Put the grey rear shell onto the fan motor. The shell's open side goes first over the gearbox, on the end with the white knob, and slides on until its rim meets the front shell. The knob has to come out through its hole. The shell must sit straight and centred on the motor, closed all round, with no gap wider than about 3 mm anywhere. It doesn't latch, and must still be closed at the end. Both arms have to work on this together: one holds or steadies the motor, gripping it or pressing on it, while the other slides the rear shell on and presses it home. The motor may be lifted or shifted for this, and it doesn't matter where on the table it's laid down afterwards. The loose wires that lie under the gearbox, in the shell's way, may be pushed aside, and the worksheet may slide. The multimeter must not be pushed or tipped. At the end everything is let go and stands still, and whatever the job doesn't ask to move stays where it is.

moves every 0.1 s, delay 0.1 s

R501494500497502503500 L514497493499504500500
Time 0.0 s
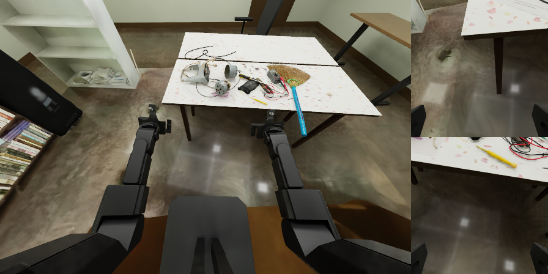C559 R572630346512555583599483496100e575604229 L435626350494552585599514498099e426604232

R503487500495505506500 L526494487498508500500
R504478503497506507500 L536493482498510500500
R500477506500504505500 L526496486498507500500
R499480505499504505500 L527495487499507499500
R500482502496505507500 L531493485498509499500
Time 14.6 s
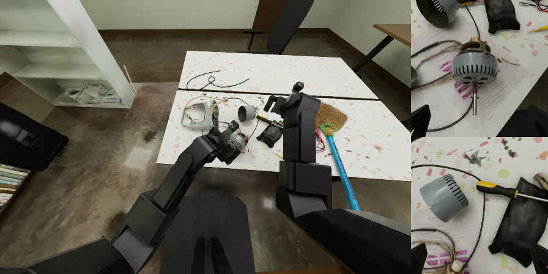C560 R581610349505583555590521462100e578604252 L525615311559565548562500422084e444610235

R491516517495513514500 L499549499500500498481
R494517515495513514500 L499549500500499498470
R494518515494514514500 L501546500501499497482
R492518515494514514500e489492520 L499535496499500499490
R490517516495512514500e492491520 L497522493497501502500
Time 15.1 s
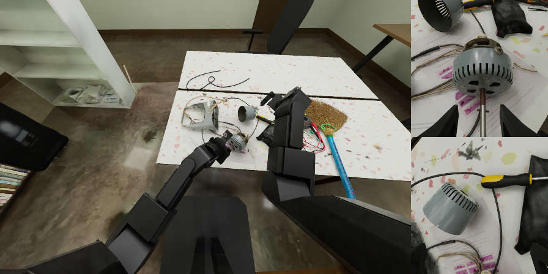C560 R578617356497587550570537439100e568602262 L526630315564555553563501423038e441610233

R494518514494512512500 L498510494
R492517515494513514500 L500505495
R488517515495512515500 L501504495
R489517515495512515500 L501504495
R491517512494512513500e496489518 L500504495
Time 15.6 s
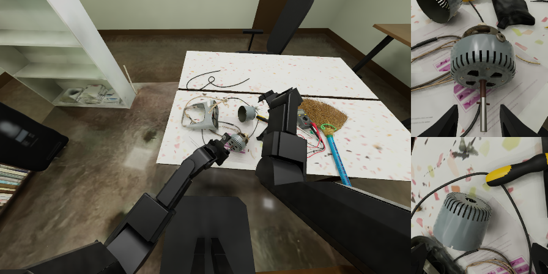C560 R577623363488588546545546423100e564598271 L525633314564556553563501423038e441610233

R491515511495510511500e499489516 L500503496
R494512508496506508500 L500502498
R497507504497503506500
R497506504498504505500
R496506505498505505500
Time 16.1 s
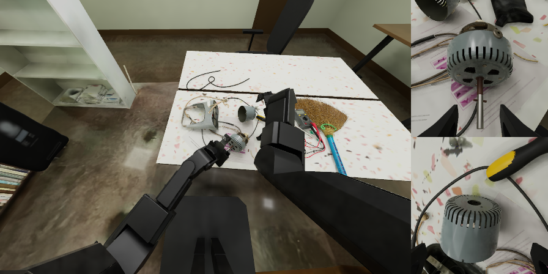C560 R575628368482588544527547416100e562594277 L525634313564557552563500422038e441610232

R494506506497505506500
R491506507497504507500
R490507506498504507500e500493508
R492506503498503505500e502496505
R497505500
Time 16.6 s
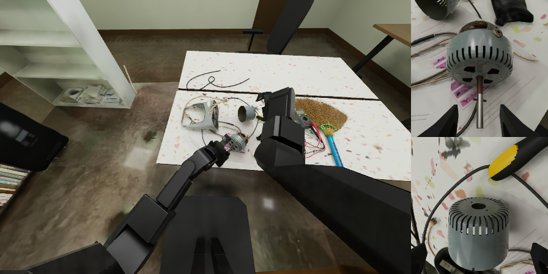C560 R574630370477587544514548413100e562591280 L525634313564557552563500422038e441610232

hold
hold
hold
hold
hold
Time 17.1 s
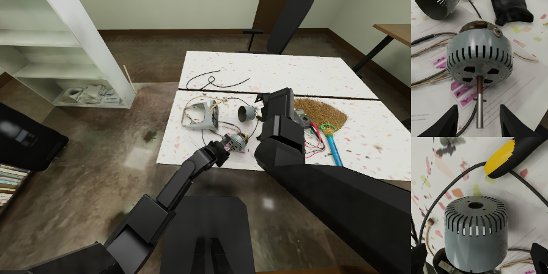C560 R573631370477587543513547413100e562591281 L525634313564557552563500422038e441610232

hold
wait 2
R496510507 L505507504500500500493
R493519514500501498500 L509514508500500500493
R490517509 L507512508
R487519504498499503500 L510507511500499500492
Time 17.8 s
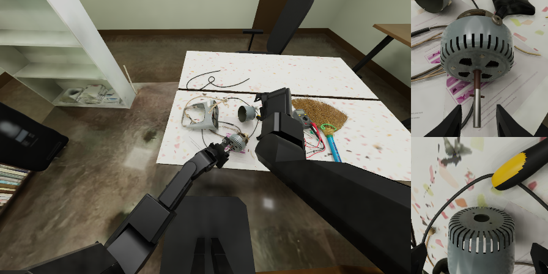C560 R574635374481588544514547413100e562589283 L526640313563559551563500422032e441610233

R488520505 L511503516502499499492
R489519504499500503500 L512504515
R491514503 L509503513
R494512502 L507501512
R496510502 L507498512
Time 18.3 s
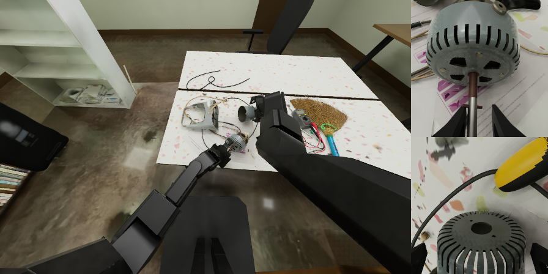C560 R570642377480588544514547413100e562587286 L530645315563559551563499422023e445610236

R497508502 L507496513e502498516
R498505501 L505494512e499498515
R498505501 L504493509
R498506502 L500493508
R498505501 L500494508
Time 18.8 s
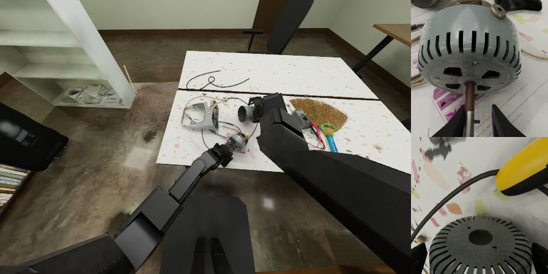C560 R570645379479588544514547413100e563585287 L532646316563558551563500422023e446610238

R498504500 L500494508
R497503500e506497502 L500493508
R499502500500500501481e506497501 L499494507501500499476
R504502499499499498481 L499496504501500500476
R501502498499500500490 L499498502501500500489
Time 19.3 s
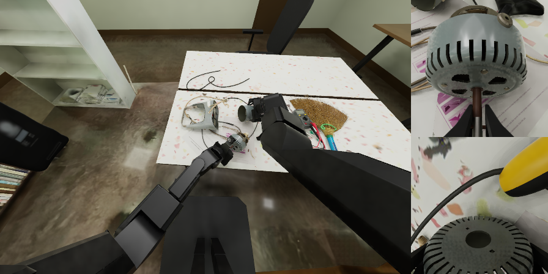C560 R569646380478587544513547413090e565584288 L532645318563558552563500423009e446610240

R499502498499500500491 L500498501500500500492
R499502498500500500491 L500499501500500500492
R499502498 L500498501500500500492
hold
L500498501
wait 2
R502487495 L499500498503501497492
R505474489 L498501495506503493492
R507471483503497495490 L496503492506503492492
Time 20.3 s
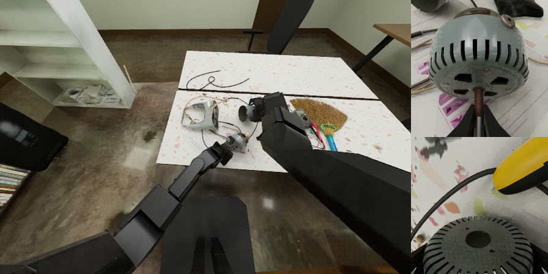C560 R570644377477588541513545412090e565585287 L532645318566554552562500422008e445610240

R505475477505493490490 L496504489505503493492
R503482471505491488490 L498505488505504493492
R501487467504491487490 L498506486505504493492
R500489480504494491490 L499507488502503496492
R501487481504493492490e511513475 L500507489
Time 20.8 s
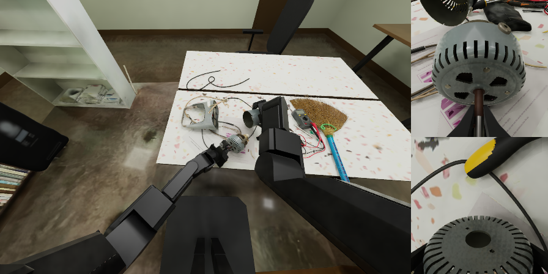C560 R572637363487590541531543415090e564597272 L530644317575538554558502419008e439609240

R502488474503492491490e516513471 L501507490
R508485481505493490490 L501506490
R507494479502495492490 L501506490
R504492482502495493490 L501506490
R502490484503494494490 L501506491
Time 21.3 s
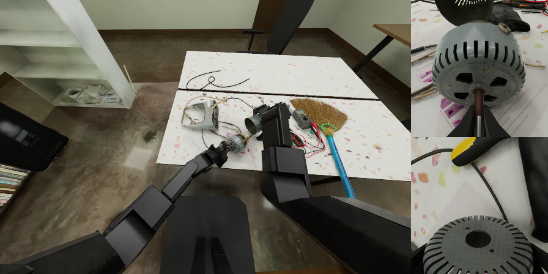C560 R572634352494591542546540420090e568602261 L530644317575538554558502418008e439609239

R504493485502496494490 L502505492
R504495489501497495490 L501504493
R500497492501496496490 L501504494
R499499493502496495490 L501503495
R499502492501496495490 L501503496
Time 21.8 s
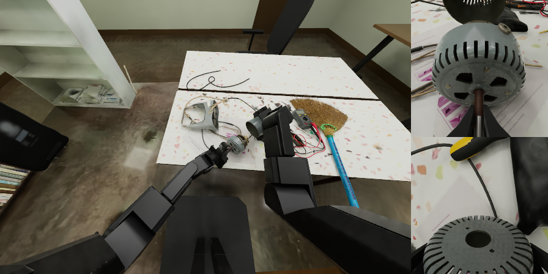C560 R573632347499590544554537425090e570604255 L530645316576537554558501418008e439609239

R498502492501496495490 L501503497
R498500493501496495490 L501503497
R499500494501496496490e509500493 L500503498
R500499497501498497490e508499496 L500503498
R502498498 L500502499
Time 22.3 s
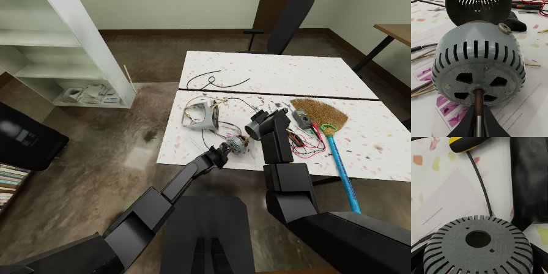C560 R571634344503590544561533428090e571605251 L531645315576537554557501418008e439609238

L499502499
L499502499
L499502499
L499502499
L500502499
L499502499
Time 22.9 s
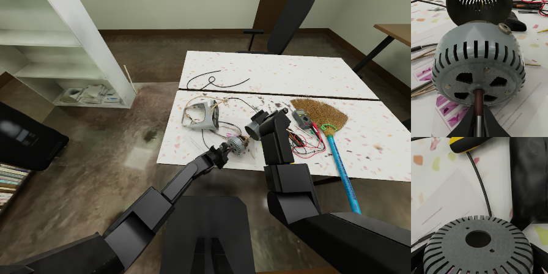C560 R571633344504589545562533429090e572605251 L531645315576537553557501418008e439609238

L500502499
L499502499
L500502499
L499502499
L500502499
L498503499501500498492
L497504498502500496492
L496506498503500495492
L495506498504500495492
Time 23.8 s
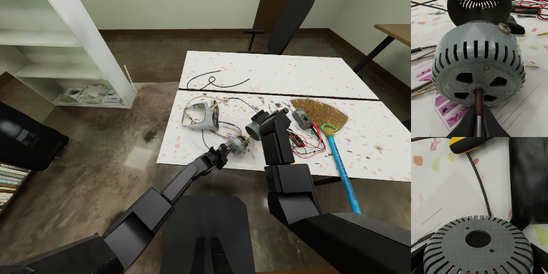C560 R571633344504589545562533429090e573605251 L530645315578532554557500418008e438609238

L495507499503500496492
L494507499503500496492
L495506500
L495506501
L496505501
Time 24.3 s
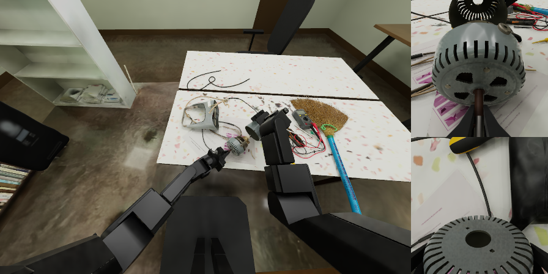C560 R571633344504589545562533429090e572605250 L530646314580523555557500418008e438609238

L496505501
L496505501
L496505501
L496505501
L496505501
L496505501
L496505501
L496505501
L496505501
L496505501
R491503494499500501490 L496505501
R482507487 L497505500
R474510482 L497505500
R469510482499499503490 L497505499
R478504490 L497505499
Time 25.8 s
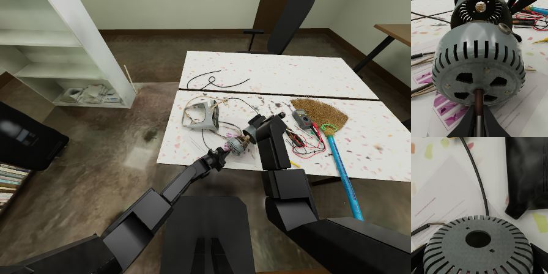C560 R566636338504590544561532428090e570607247 L530646314580523555557500418008e438609238

R485501493 L497505499
R486501494 L497505499
R482504491499500502490 L497505499
R484504493 L497505499
R488501496e499500498 L497506499
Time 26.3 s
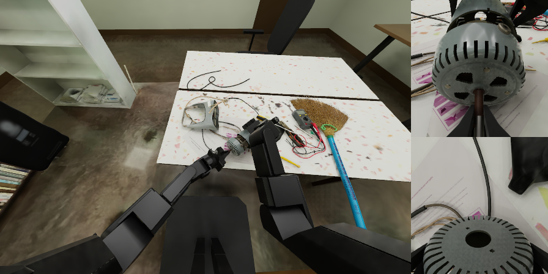C560 R560638334503590543561533428090e566609243 L530646314580523555557500418008e438609238

R489500496e501500498 L497505499
R490500496 L497505499
R495501496 L497505499
R494501496 L497505499
R492501496 L497505499
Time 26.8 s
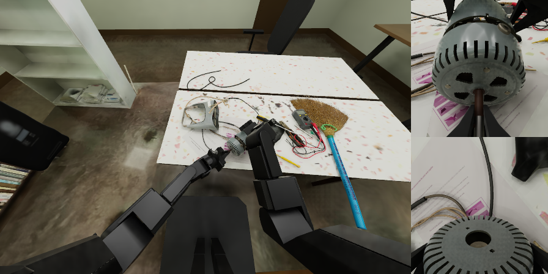C560 R557639332502590543561533428090e565609242 L530646314580523555557500418008e438609238

R493500498 L497505499
R493500499e501499500 L497505499
R494499500e501499501 L497505499
R496498501 L497505499
L497505499
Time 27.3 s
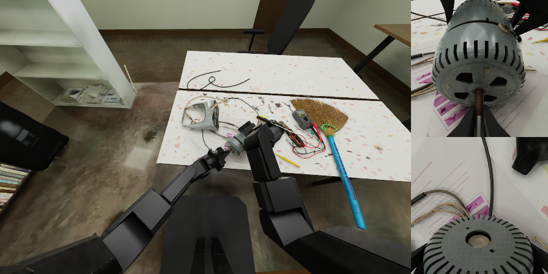C560 R555639332503590543560533427090e565609241 L530646314580523555557500418008e438609238

L497505499
L497505499
L497505499
L497505499
L497506499
L497505499
L497505499
L497505499
R498501500 L497505499
R497501500 L497506499
R498502500 L497506499500499501492
R497503500 L497506499500499500492
R497504499 L497506499500500499492
R496504499 L496507499501500499492
R496504499e503499500 L496507499
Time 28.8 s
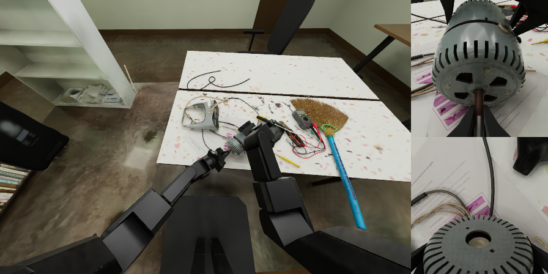C560 R555639332503590544561533428090e565609241 L530646314580520556557501418008e438609238

R496505498e504499500 L496507500501500500492
R497504497 L497506500
R496504496 L497506500
R495504495 L497506500
R494504495 L497506500
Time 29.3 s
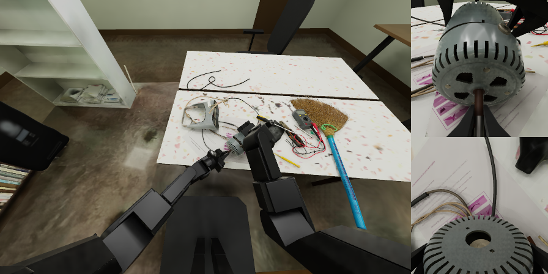C560 R554639332503590544560534428090e566609242 L530646313581517556557501418008e438609238

R494505494 L497506500
R494506494 L497506500
R494506494 L497506500
R494506494 L497506500
R494506494 L497506500
R494506494 L497506500
R494505495 L497506500
R494504496 L497506500
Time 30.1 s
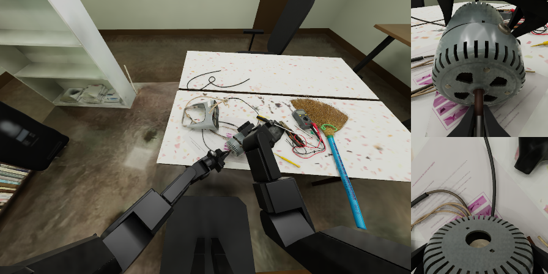C560 R554639332504589545560534428090e566609241 L530646313581517556557501418008e438609238

R494504496 L497506500
R494504496 L497506501
R494504496 L497506500
R494504496 L497506501
R494504496 L497506501
R494504496 L497506501
R495504496 L497506501
R495504496 L497506500
R494504496 L497506501
R495504495 L497506501
R496503494 L497506500
R495503493 L497506500
R495503493 L497506501
R494503493 L497505501
R494503493 L497505501
R494504494 L498505502
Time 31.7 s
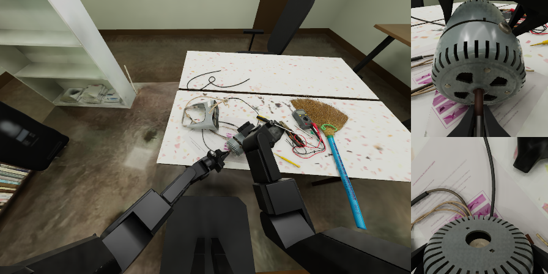C560 R554639331504589545560534428090e566609241 L529646313581517556557501418008e437609237

R494505495e503499499 L498505502
R494505495e503499499 L498504502
R494505495 L498505502
R499503499 L498505502
R503500501 L498505502
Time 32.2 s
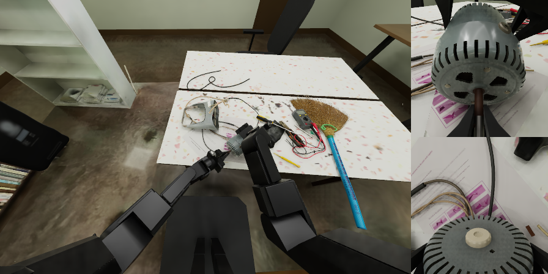C560 R552640329502590544561534428090e566609240 L529646313581518556557501418008e437609237

R503500501 L498505502
R502500501 L498505502
R502500501 L498504502
R502500501 L498505502
R502500501 L498505502
R502500501 L498505502
R502500501 L498504502
R502500501 L498505502
R500499500498500503490 L498505502
R497499498495500507490 L498505502
R497499498496500505490 L498505502
R498499499 L498505502
R496500498 L498505502
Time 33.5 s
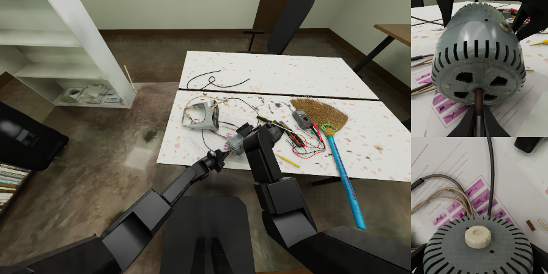C560 R551640329497592540559534426090e567609242 L529646313581518556557501418008e437609237

R495500497 L498505502
R497502498498500503490 L499503503497499504492
R498504500496500506490 L500502503495499507492
R499505501494500508490 L500500504494499507493
R499505501494499508490 L500500504494499507492
R499505501495499509490 L500499504494499507492
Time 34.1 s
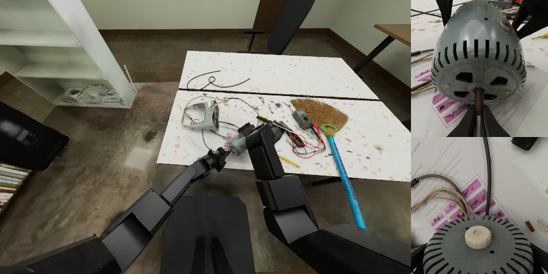C560 R552641329491593535556534424090e569608243 L530646313579528554556501417008e437609237

R499505501495500508490 L501497505494499507492
R499505502495500508490e511495509 L501497505494499507492
R499504503495500508490e513494511 L501496506495499506492
R499501502497499503490 L501497506497499503492
R498500501 L500497506
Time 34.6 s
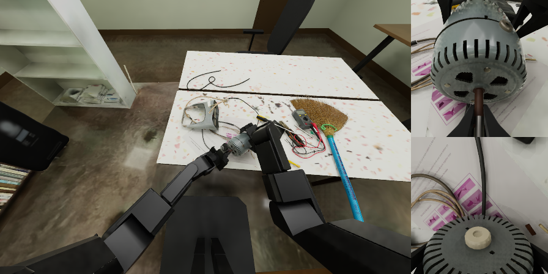C560 R553644330478594527551535421090e573606246 L531645313575542552556501417008e439609237

R498499501 L500497506
R498499501 L500497506
R498499501 L500497506
R498499500 L500497506
R498499500 L500497506
R498499501 L500497506
R498499500 L500497506
R498499500 L500497506
R498499501 L500497506
R498498501 L500497506
R498498500 L500497506
R499499500500500500514 L501499504
R500499499500500500511 L502500501500500500492
R502493498500500500509
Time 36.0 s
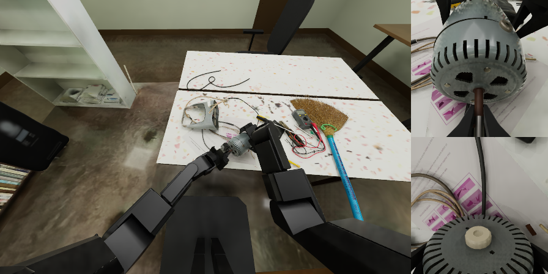C560 R553645329478594526552534422095e574606247 L531645313574543551557501418008e439609237

R507484498
R514476501 L501500502
R522470505504501498500e532489507 L501500502
R529474514507501495493e532487510
R533478522509499491493
